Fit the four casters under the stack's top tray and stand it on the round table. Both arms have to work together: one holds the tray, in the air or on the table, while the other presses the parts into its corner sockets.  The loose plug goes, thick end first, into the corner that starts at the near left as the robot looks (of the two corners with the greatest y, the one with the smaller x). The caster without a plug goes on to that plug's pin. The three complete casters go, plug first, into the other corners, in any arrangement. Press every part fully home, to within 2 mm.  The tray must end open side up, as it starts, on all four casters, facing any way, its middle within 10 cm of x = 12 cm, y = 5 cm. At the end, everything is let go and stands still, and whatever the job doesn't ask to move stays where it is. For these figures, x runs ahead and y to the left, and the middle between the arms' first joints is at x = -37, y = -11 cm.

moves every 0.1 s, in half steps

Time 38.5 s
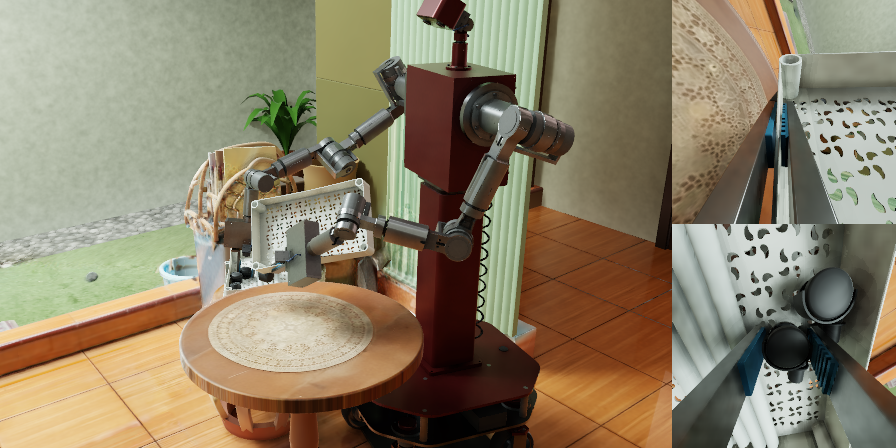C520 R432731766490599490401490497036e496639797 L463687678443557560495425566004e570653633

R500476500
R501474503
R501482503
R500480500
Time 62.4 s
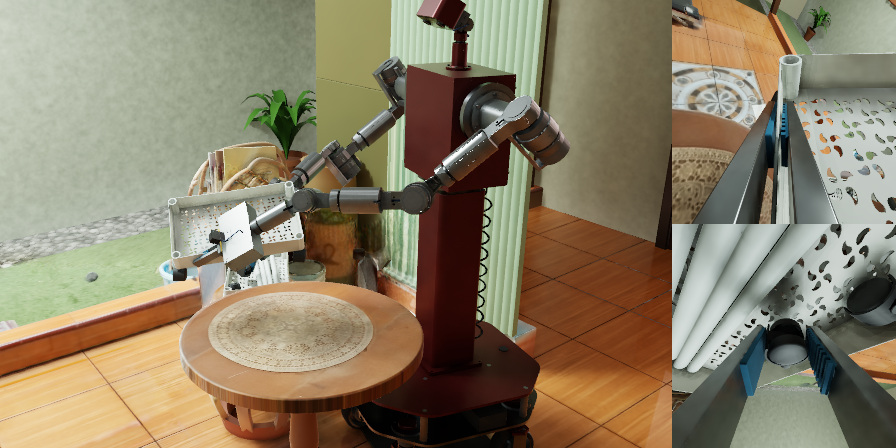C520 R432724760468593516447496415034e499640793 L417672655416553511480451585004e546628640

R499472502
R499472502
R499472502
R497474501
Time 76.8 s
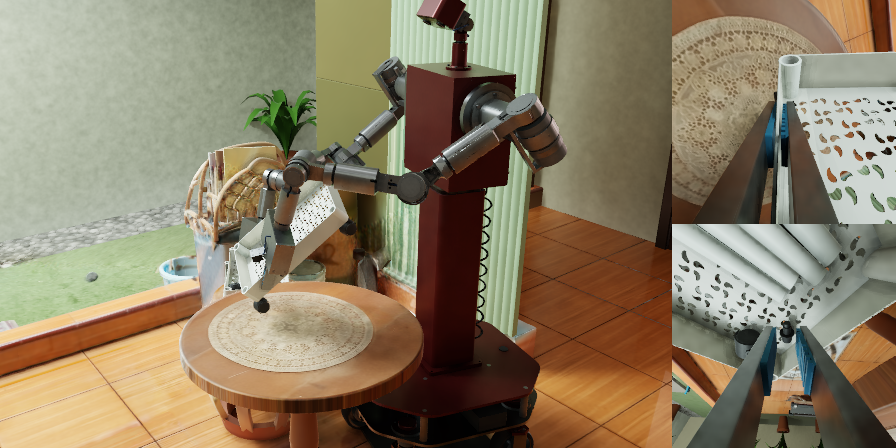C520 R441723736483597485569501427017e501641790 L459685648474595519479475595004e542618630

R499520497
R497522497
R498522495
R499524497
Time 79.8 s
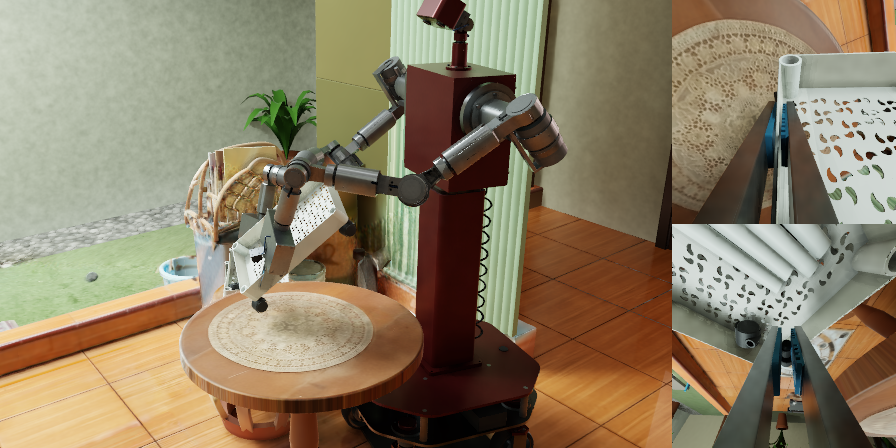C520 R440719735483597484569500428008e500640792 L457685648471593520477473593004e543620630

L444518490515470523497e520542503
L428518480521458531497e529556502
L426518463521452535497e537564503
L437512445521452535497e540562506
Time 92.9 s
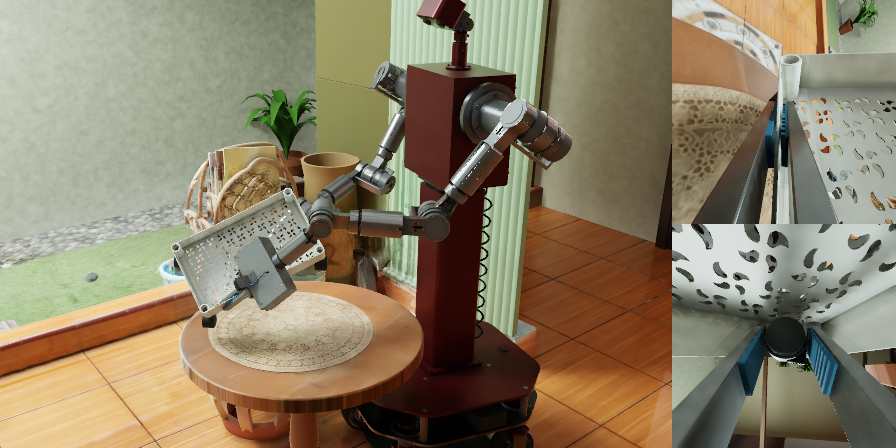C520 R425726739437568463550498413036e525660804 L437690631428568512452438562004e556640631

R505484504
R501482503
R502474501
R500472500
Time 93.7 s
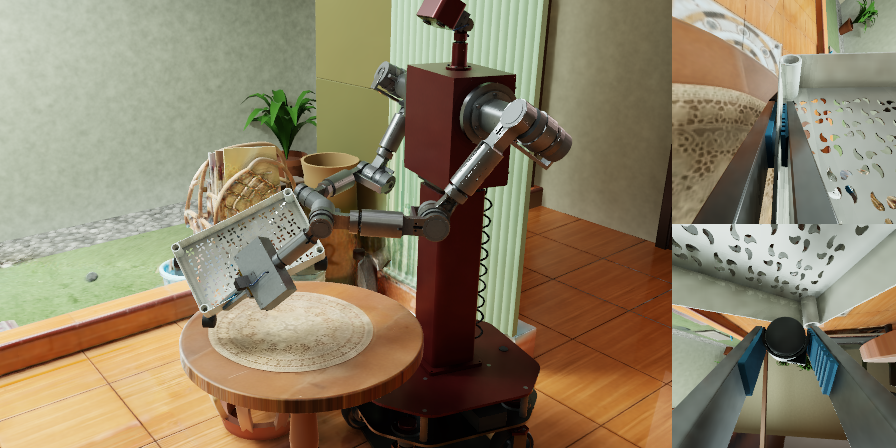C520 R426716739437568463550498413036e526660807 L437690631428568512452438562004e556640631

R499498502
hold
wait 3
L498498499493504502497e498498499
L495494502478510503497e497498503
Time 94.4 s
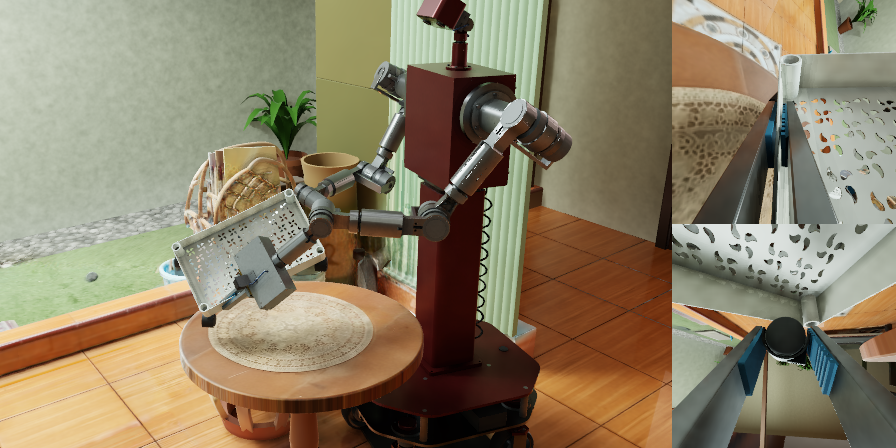C520 R426716740437568463550498413036e525660807 L437689631427568511454441566004e556640632

L488486504460518505497e495498507
L482474508443526509497e497498509
L479462516436530513497e497502509
L476454525438530514497e496500511
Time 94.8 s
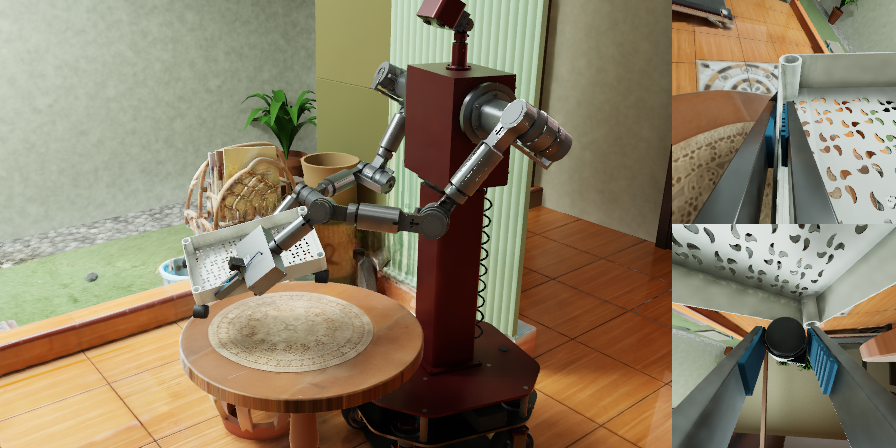C520 R426716740437568463550498413036e525660807 L432682634423564497473472592004e555640633

L476452530444526514497e496498511
L481456529455522511497e497500509
L489472519472514507497e498500506
L497490508490504503497e499500502
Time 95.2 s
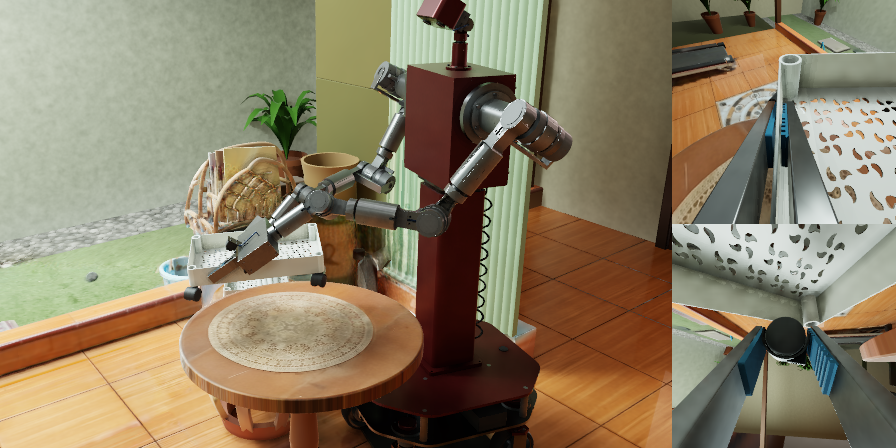C520 R426716740437568463550498413036e525660807 L429675638418557491487497599004e554640635

hold
hold
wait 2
R510492484500496500490e499500497
R534472442503486499490e498498487
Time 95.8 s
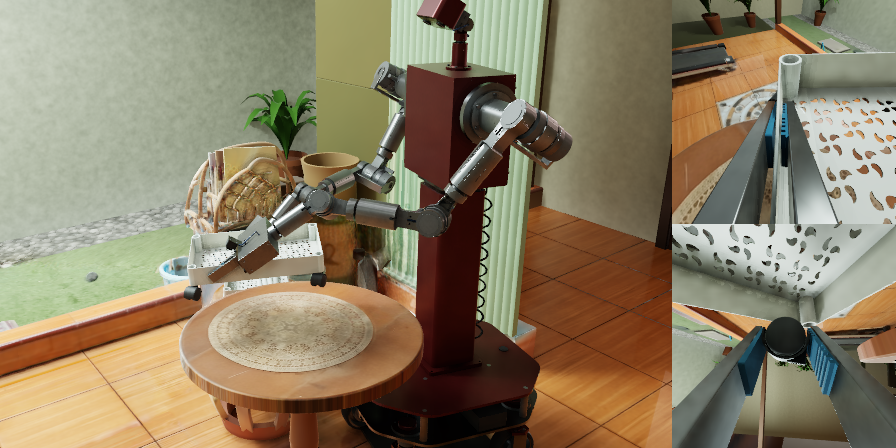C520 R428715737439569462552499415036e525660806 L429675639418557491487497599004e554640635

R566448394504474499490e496494471
R603428363506462500490e497492461
R634414353510454502490e498490452
R657410359512450502490e498488448
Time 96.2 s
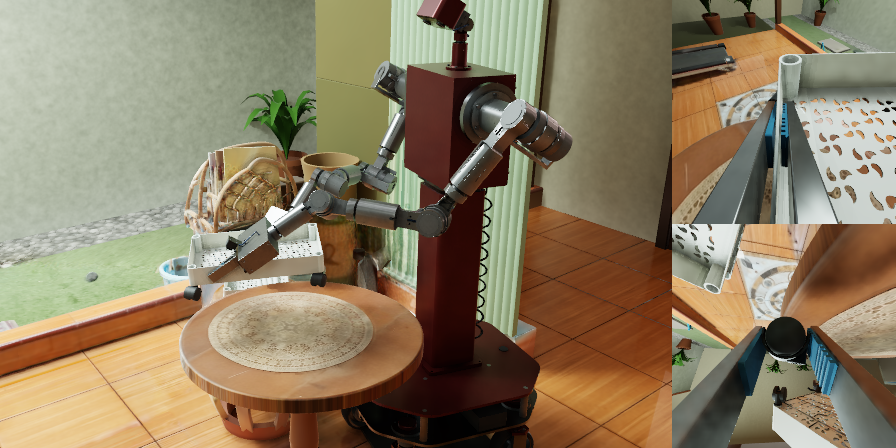C520 R452699708452572450575504434036e525658798 L429675639418557491487497599004e554640635

R664414383511448504490e499486449
R653424413511452506490e501488456
R625444443511462506490e500488464
R574468472508478503490e500492477
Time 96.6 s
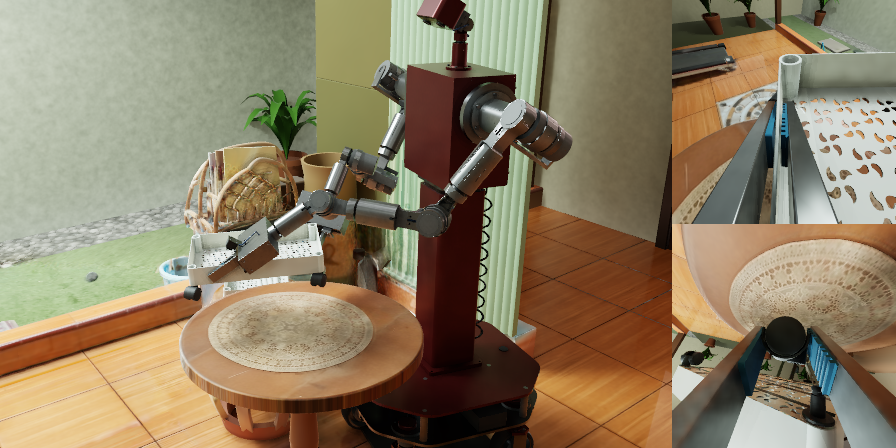C520 R482684690467575442592512462036e525656790 L429675639418557491487497599004e554640635

R528486489502492501490e501496492
R503498497
hold
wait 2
R502492501
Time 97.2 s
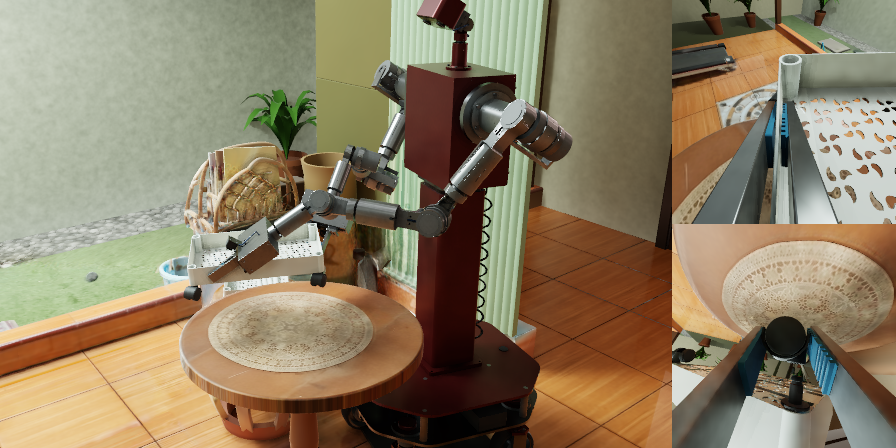C520 R484684690468575442592512464036e525656789 L429675639418557491487497599004e554640635

R504486501
R502492501
Re482494502
Re482494502
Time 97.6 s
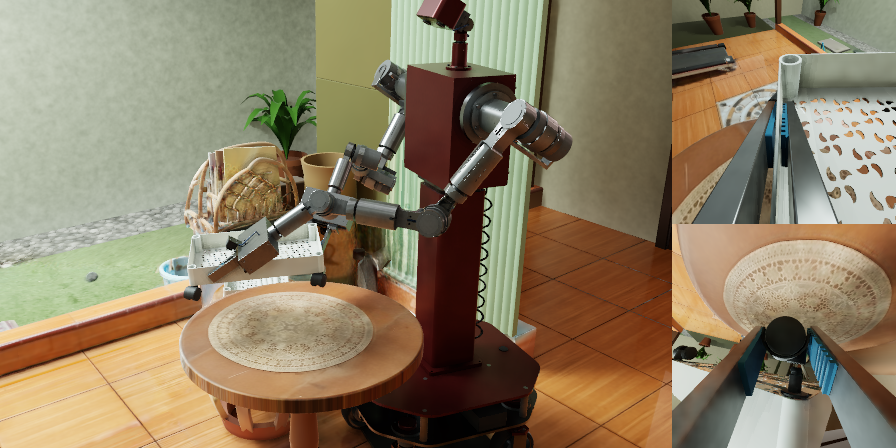C520 R484682690467575443592512464036e524655789 L429675639418557491487497599004e554640635

hold
hold
hold
R501498498503500499490
R502496494
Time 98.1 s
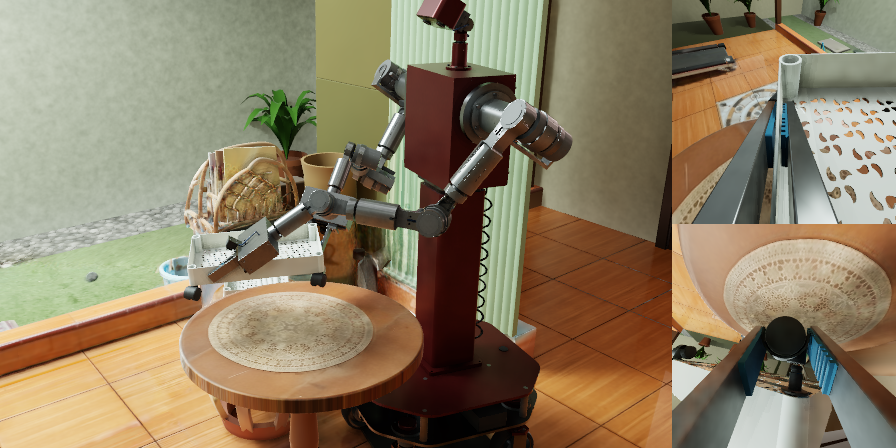C520 R484682690468575443592512464036e523654789 L429675639418557491487497599004e554640635

R501498496
Re487496506
Re487496506
hold
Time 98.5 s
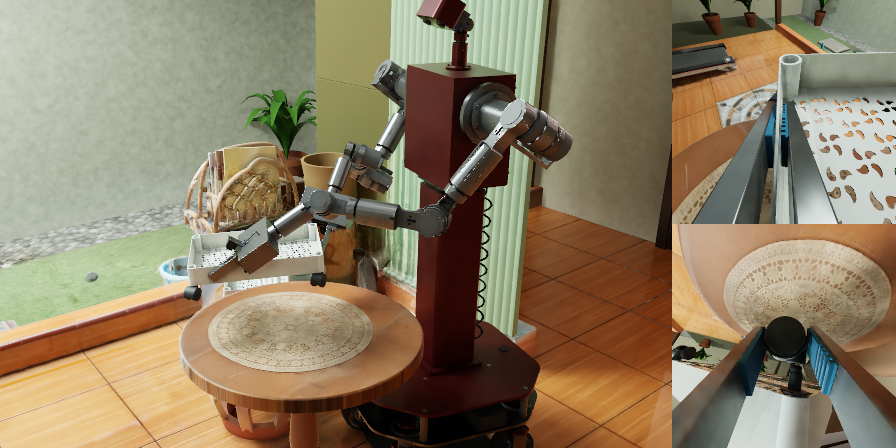C520 R484682690468576444592512464036e521654789 L429675639418557491487497599004e554640635

hold
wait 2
R500494500
R500488500
R498480499
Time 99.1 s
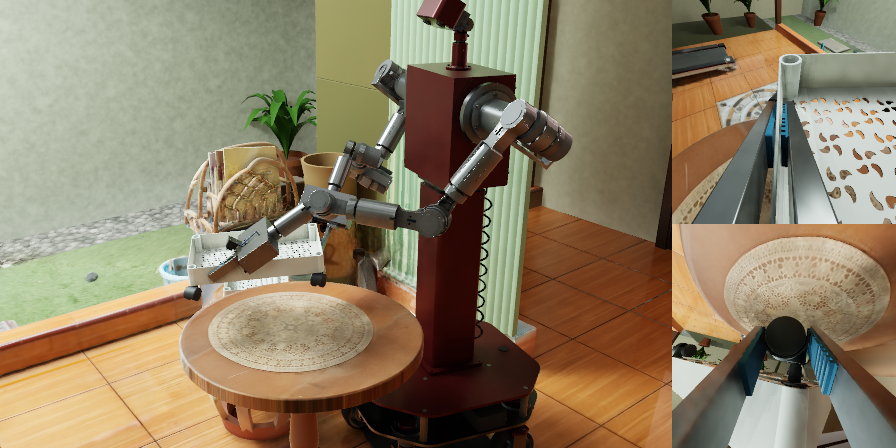C520 R484680690468576443592513464036e520653788 L429675639418557491487497599004e554640635

R499474497e469482497
R499482497e465482502
R498490499
R500492500
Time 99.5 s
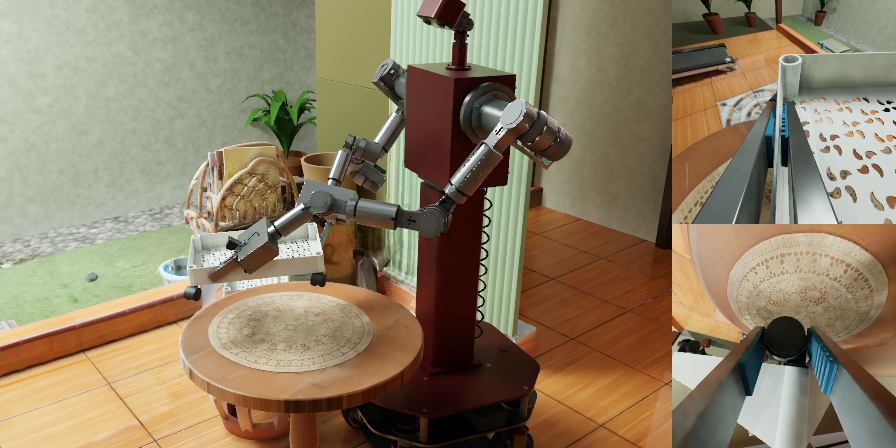C520 R484677690468576444592513464036e516651788 L429675638418557491486497599004e554640635

R498490499
R498492499e477486504
R501496498e479488505
hold
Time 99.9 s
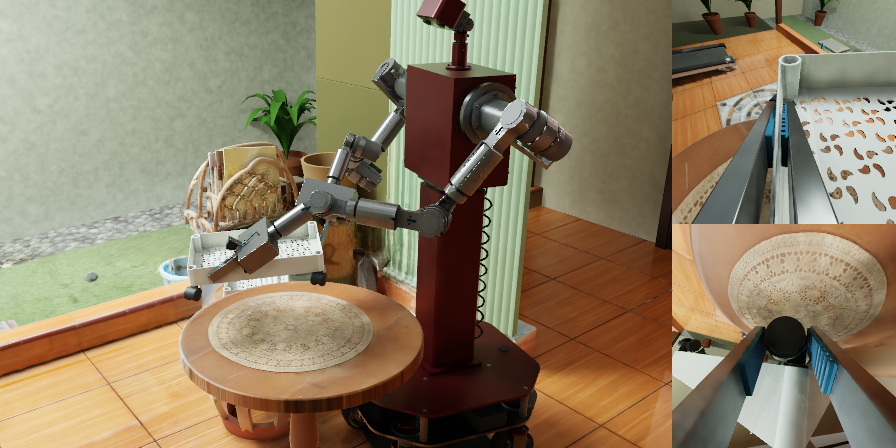C520 R484676690468576444592512464036e513649788 L429675638418557491487497599004e554640635

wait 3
R500500500
R500500500499500502531
R500500500499500502531
R499502502500500500520e491494501
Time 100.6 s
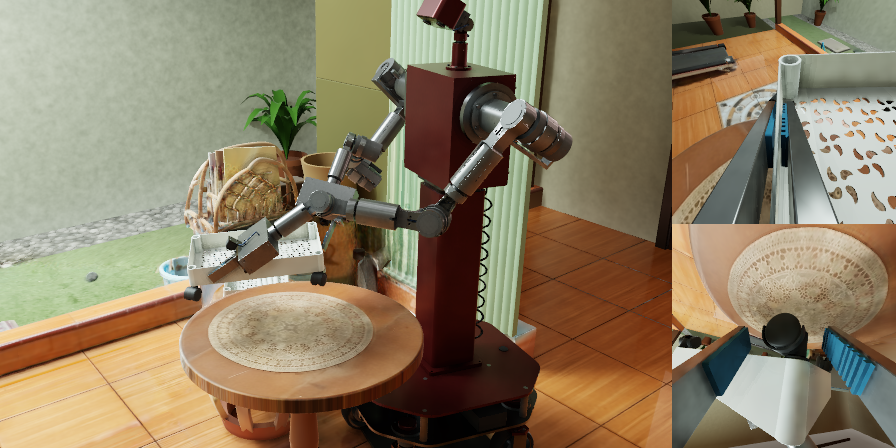C520 R484676689467576443592513464066e513649788 L429675638418557491487497599004e554640635

R500502500e491494501
hold
hold
hold
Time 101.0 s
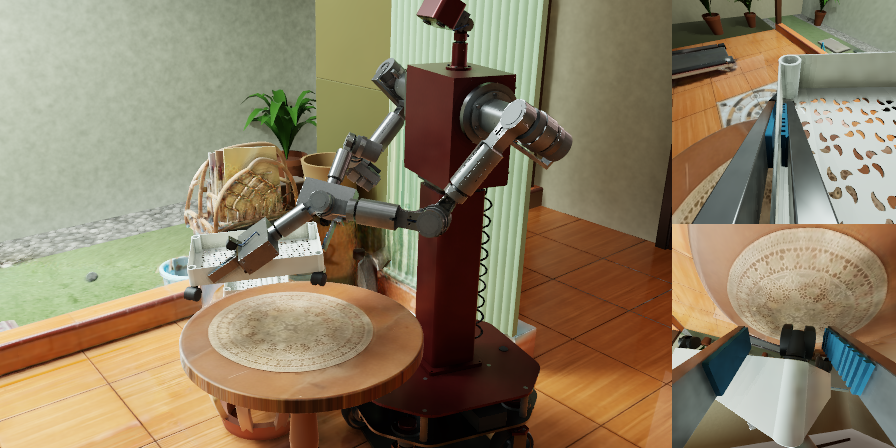C520 R484676689467576443592513464066e512649789 L429675638418557491487497599004e554640635

hold
hold
hold
hold
R510508519e509512516
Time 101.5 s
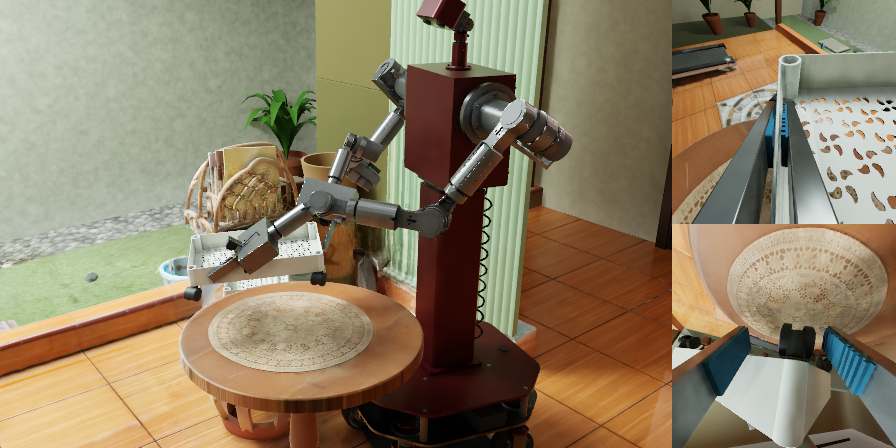C520 R484675689467575443592513464066e513649790 L429675638418557491487497599004e554640635

R531524556e530534547
R537528562e534536553
R518516532e518518526
R504506508
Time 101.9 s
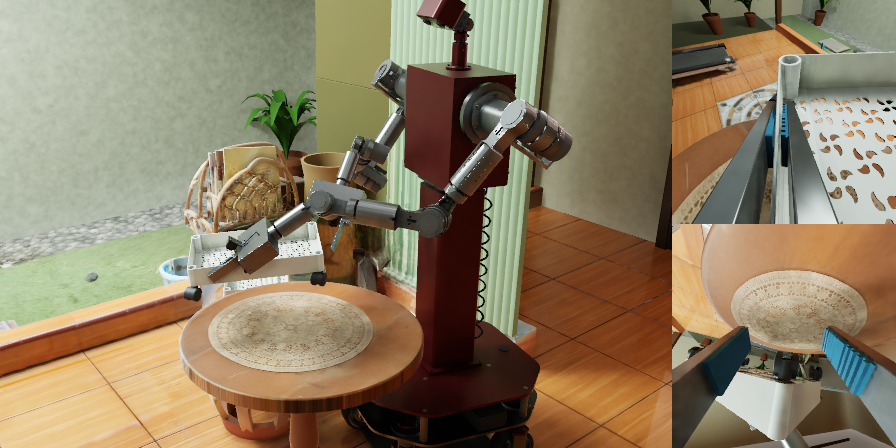C520 R489680698467576443592513464066e517654797 L429675638418557491487497599004e554640635

hold
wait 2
R490500503502500501500e499498497
R469502510507498505500e494496498
R444506520510496508500e490494498
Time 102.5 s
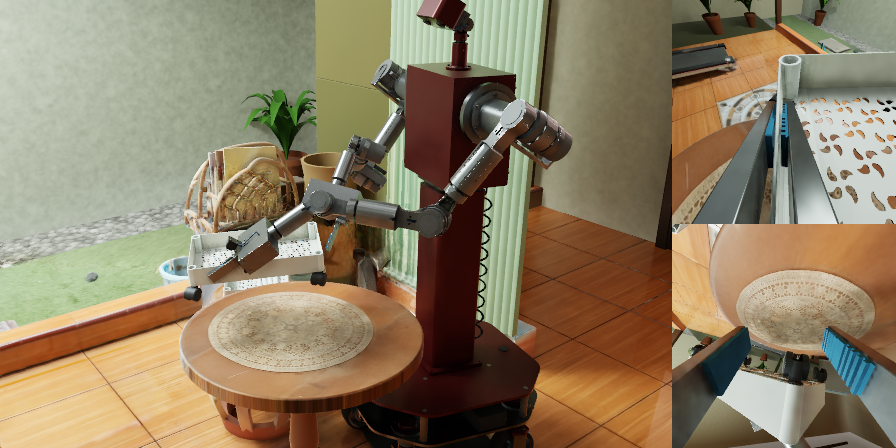C520 R485680700466576445592516466066e516654797 L429675638418557491487497599004e554640635

R423508530514496509500e487494502
R410508537516494508500e484492498
R408510541516492508500e483492500
R411510546515492505500e483492500
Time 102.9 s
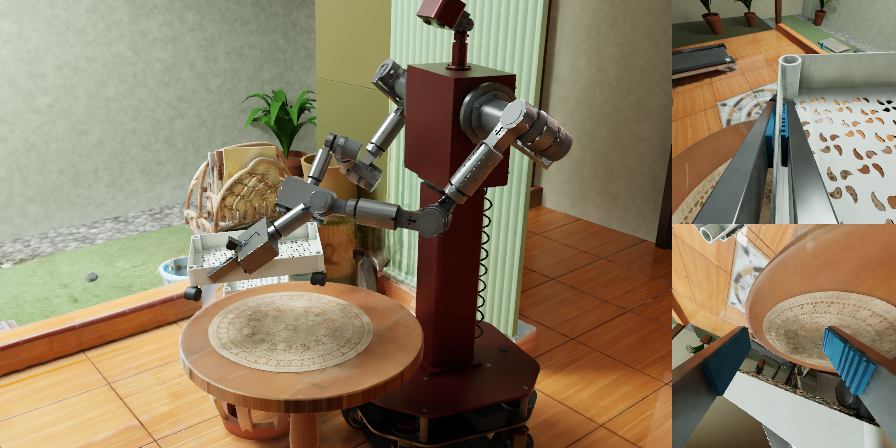C520 R466682708464580453593526474066e513652797 L429675638418557491487497599004e554640635

R422510546514490503500e483490500
R433510544511490500500e485492501
R446510538509490499500e487492500
R461508526506494500500e492494499
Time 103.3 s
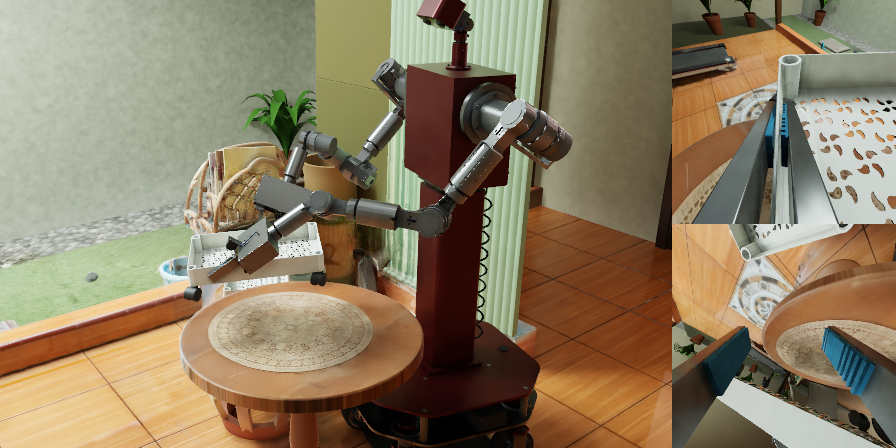C520 R452684717467584457594529483066e510651797 L429675638418557491487497599004e554640635

R479504516e496498501
R494500506e497500501
hold
hold
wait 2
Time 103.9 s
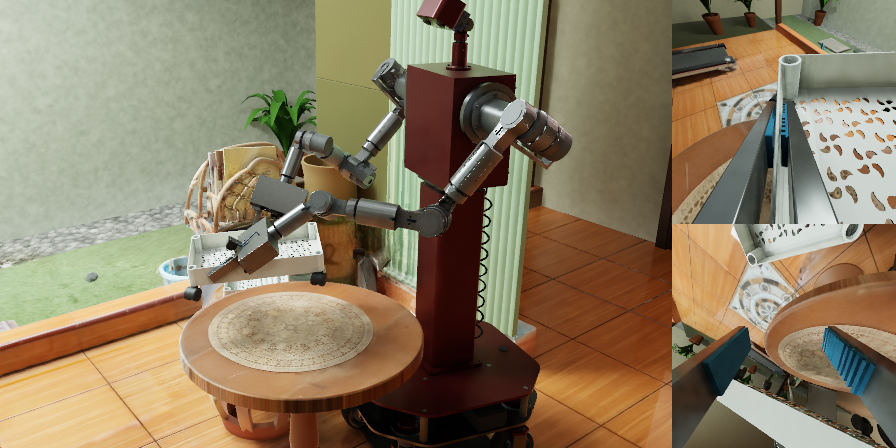C520 R450685718467584457594529484066e510650797 L429675638418557491487497599004e556641634

L510516491499502502497e514514490
L540554466499508504497e551546470
L576588443496512505497e593572449
L604596438494514506497e619576441
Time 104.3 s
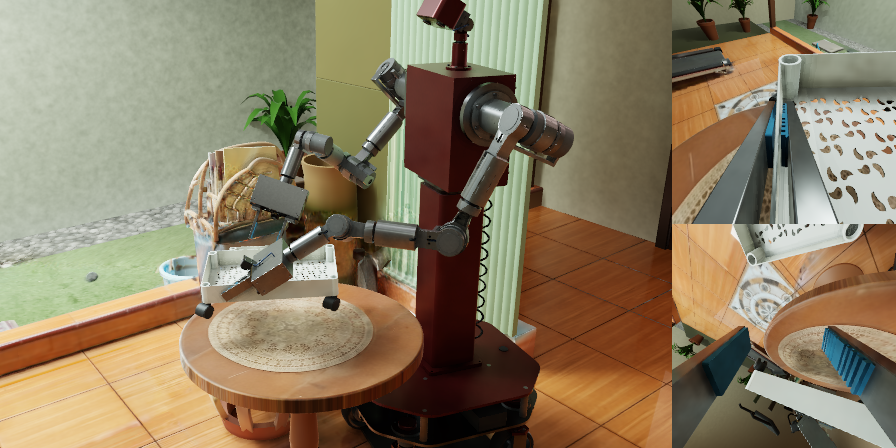C520 R450685718467584457594529484066e510650797 L440686631415553496494499600004e567650628

L606582447490516505497e618560449
L576550468492510504497e582534468
L530520488e533512486
L504504499
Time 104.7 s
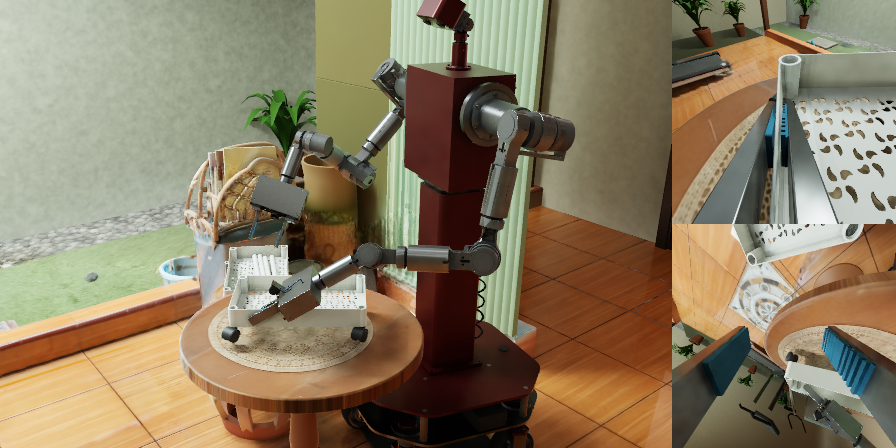C520 R450685718467584457594529484066e510650797 L453695625414551498500503600004e582657621

hold
hold
hold
hold
L500506500
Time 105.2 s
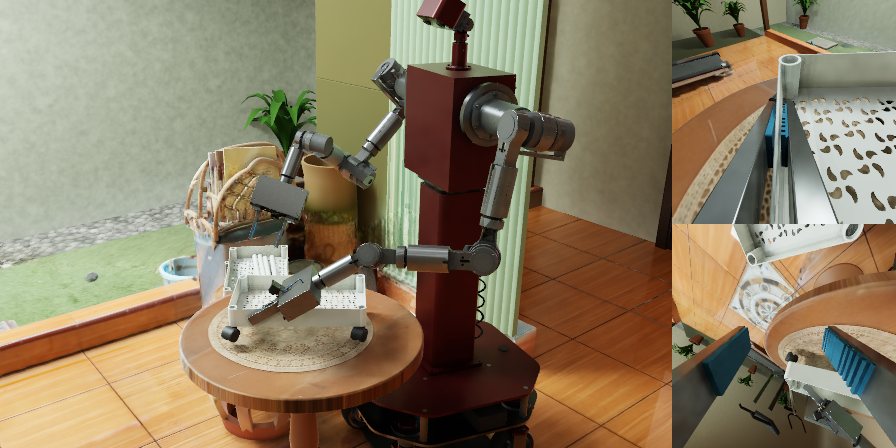C520 R450685718467584457594529484066e510650797 L452696625414551499500503600004e582657622

L500510500
L500510500
L502508501
L502508501
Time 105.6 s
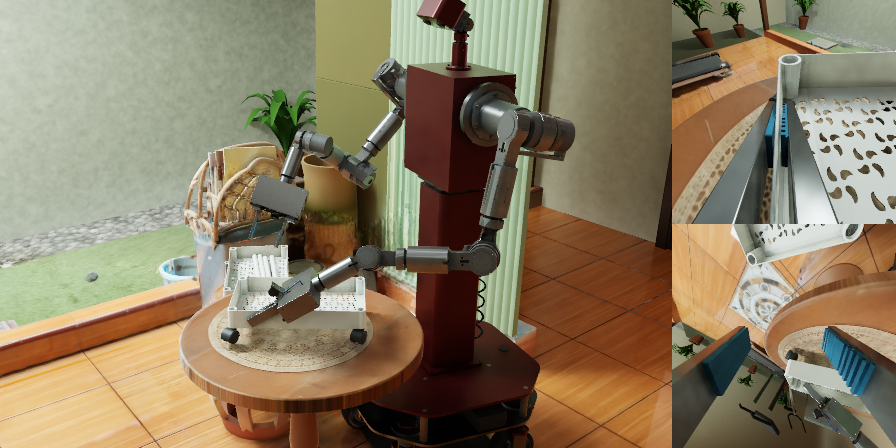C520 R450685718467584457594529484066e510650797 L452697625414551499501504600004e582657622

L500508500
L500506500
L500506500
L500506500
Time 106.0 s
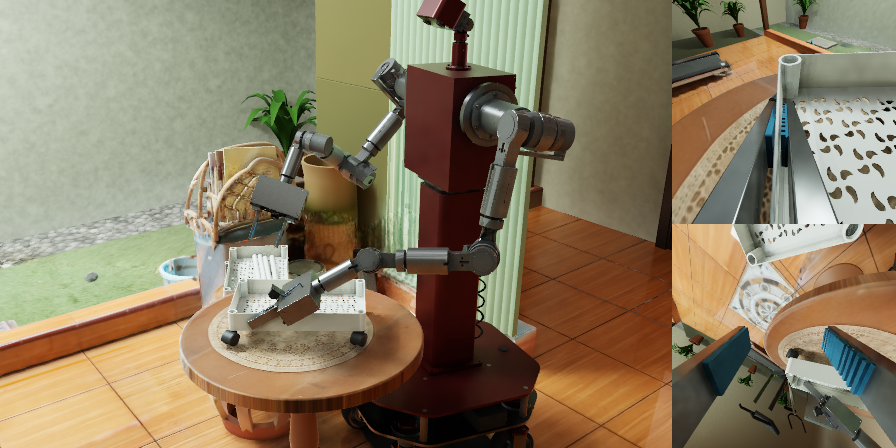C520 R450685718467584457594529484066e510650797 L452698625414551499501504600004e582657623

L500506500
hold
L501504498
L501504498
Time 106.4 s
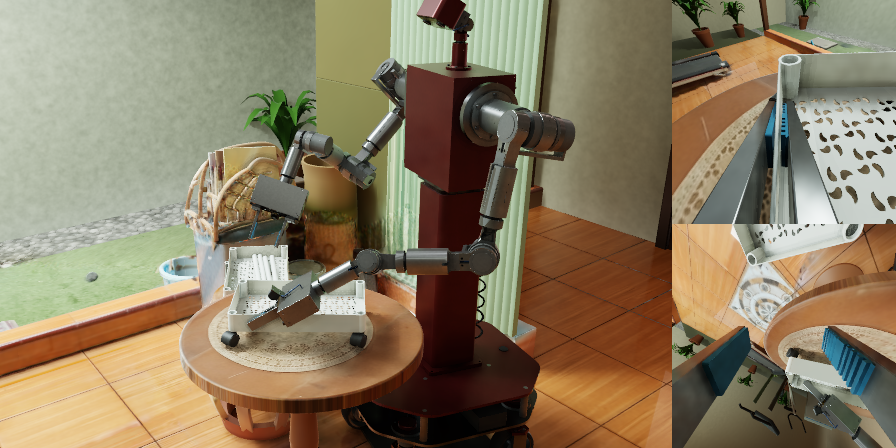C520 R450685718467584457594529484066e510650797 L452699625414551499501504600004e582657623

L500504500
L500506500
L500506500
L500504500
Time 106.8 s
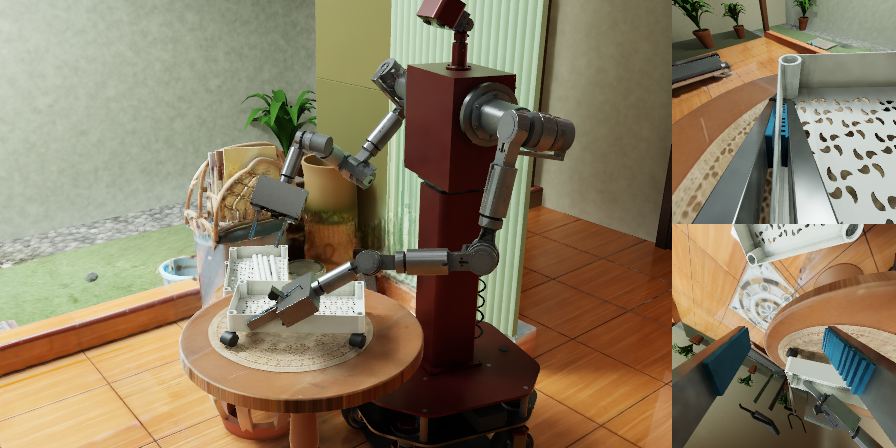C520 R450685718467584457594529484066e510650797 L452699625413550499501504600004e582657623

L502506501
L502506501
hold
hold
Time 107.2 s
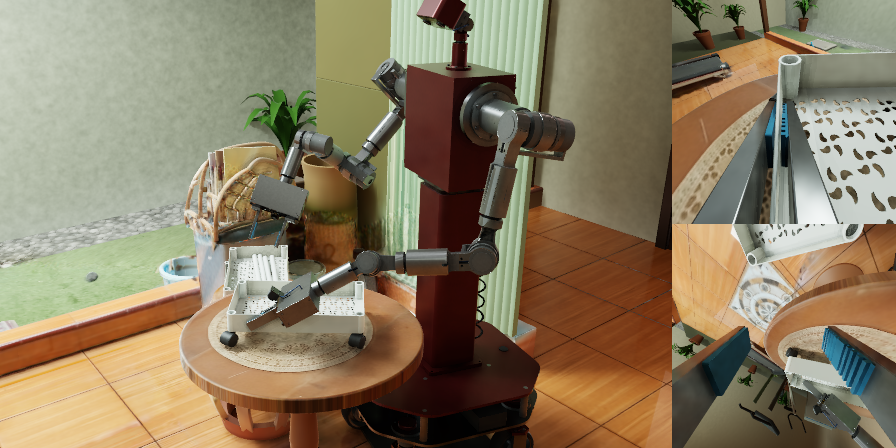C520 R450685718467584457594529484066e510650797 L451699625413550499501504600004e582657624

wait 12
L501502498501500498531
L501502498501500498531
L500502500498500499513
hold
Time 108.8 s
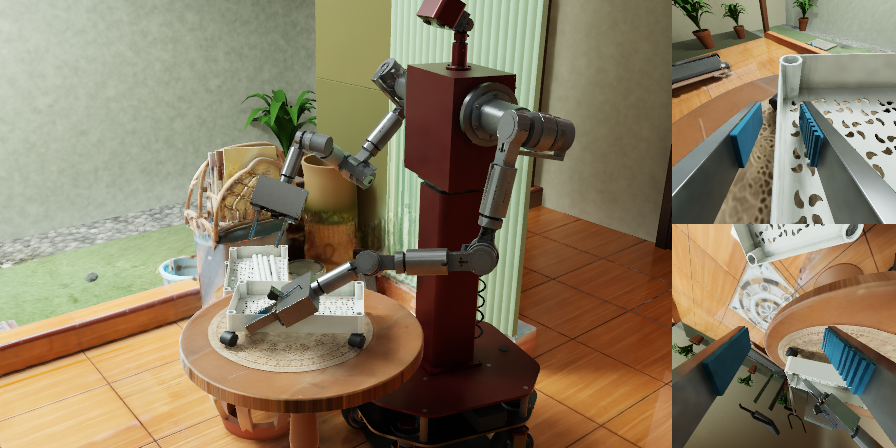C520 R450685718467584457594529484066e510650797 L451699625413550499500503600034e582657624

hold
hold
L504490499
L509478499
L509476499
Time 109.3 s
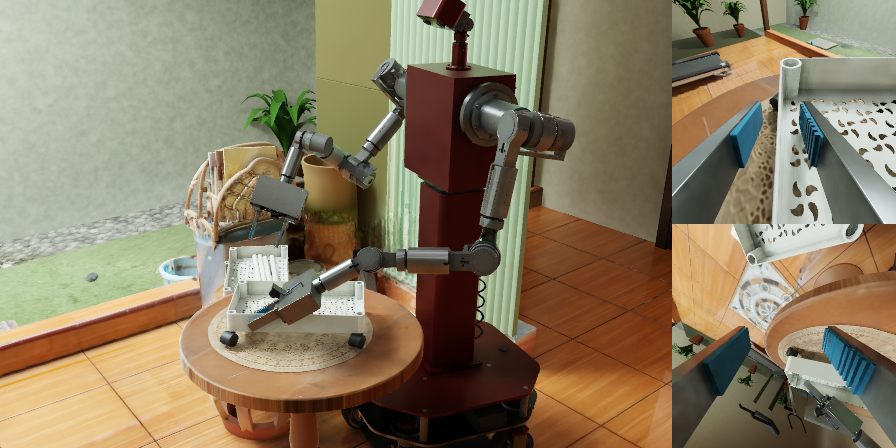C520 R450685718467584457594529484066e510650797 L453697626414551499500503600034e583657623

L506474500
L504482499
L502482501
L500476500
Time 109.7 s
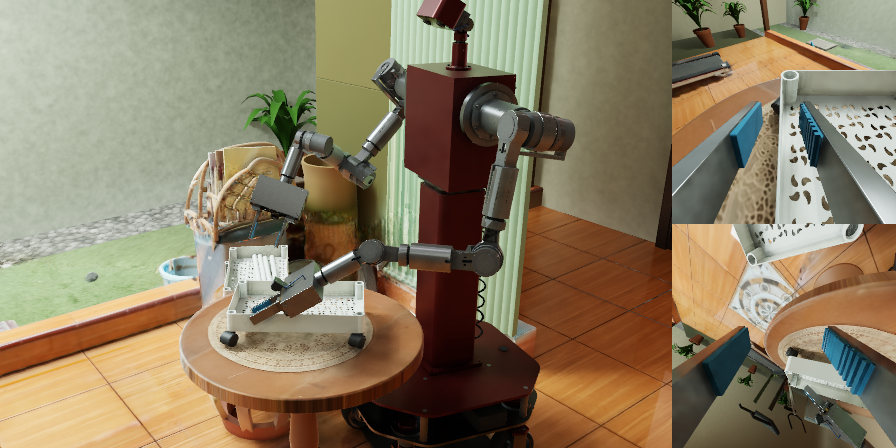C520 R450685718467584457594529484066e510650797 L454693626414551499500503600034e584657621

L498472499
L500472500
L500470500
L498482499
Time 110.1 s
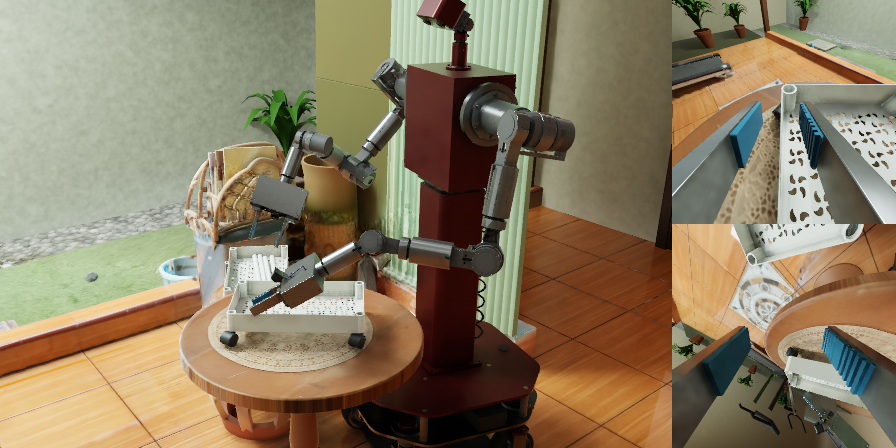C520 R450685718467584457594529484066e510650797 L454687626414551499500503600034e583656619

L498484499
L500476500
L500470500
L498470499
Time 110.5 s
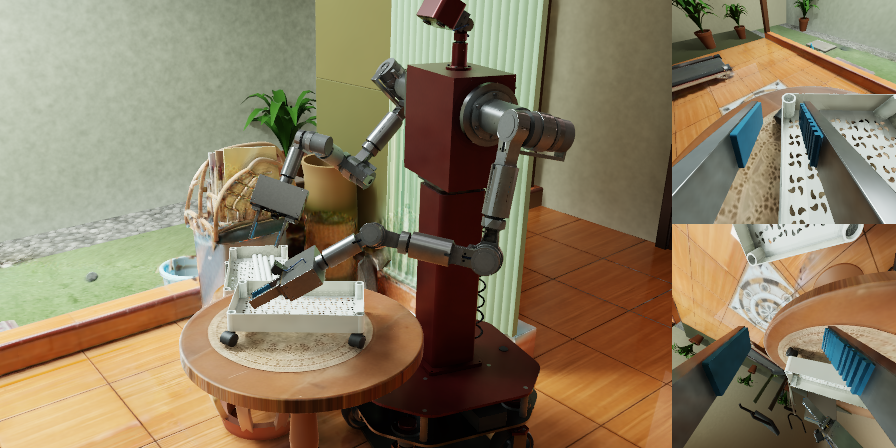C520 R450685718467584457594529484066e510650797 L454683626414551499500503600034e582655618

L498472499
L500482500
L500494500
hold
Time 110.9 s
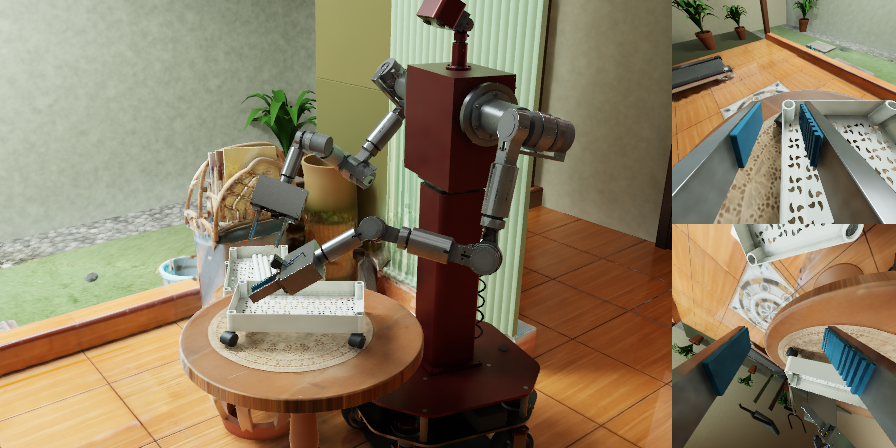C520 R450685718467584457594529484066e510650797 L454680626414551499500503600034e582655617

hold
hold
hold
hold
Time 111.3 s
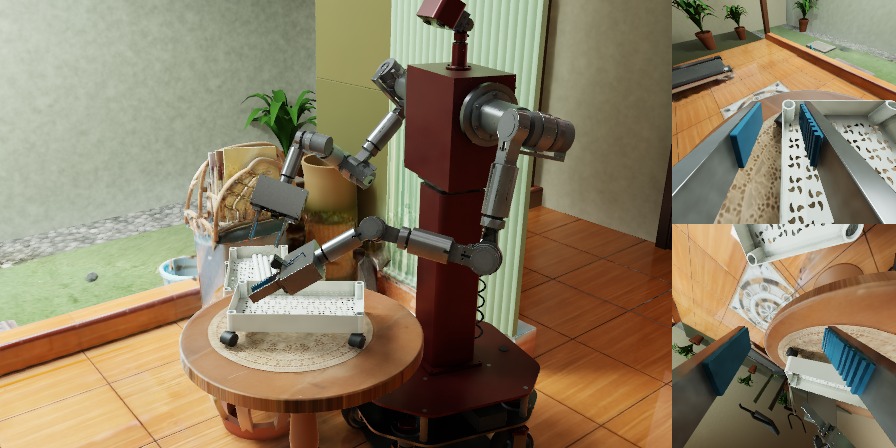C520 R450685718467584457594529484066e510650797 L454680626414551499500503600034e582655617

hold
hold
hold
hold
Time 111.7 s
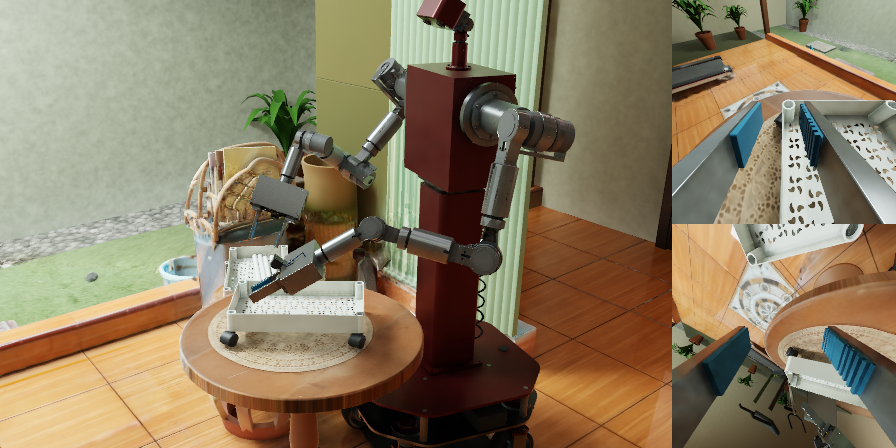C520 R450685718467584457594529484066e510650797 L454680626414551499500503600034e582655617

hold
hold
hold
hold
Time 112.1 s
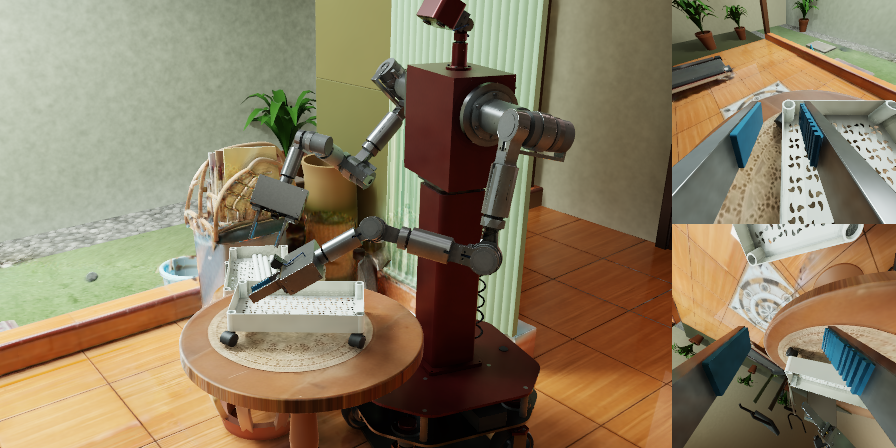C520 R450685718467584457594529484066e510650797 L454680626414551499500503600034e582655617

done
